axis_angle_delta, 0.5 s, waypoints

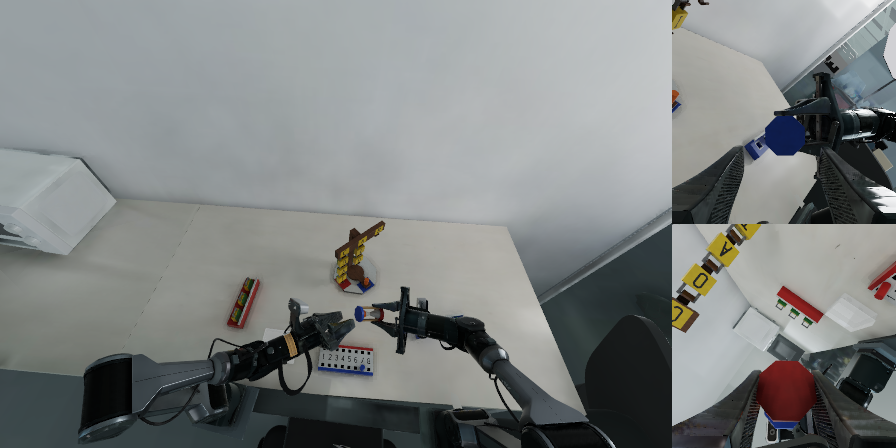R 219 -83 212, 26 89 -38, -83 0 -56, 37. L 182 7 239, 54 -82 -17, -51 -49 71, 60. Camera -56 18 917, 63 4 -78, 10 -100 2

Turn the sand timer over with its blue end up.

right position: -0.1 0.0 0.1; rotation: 0.24 0.83 -0.50 1.9; gripper: 2.7
left position: 0.0 0.0 0.4; rotation: -0.21 0.89 -0.42 3.3; gripper: 6.2
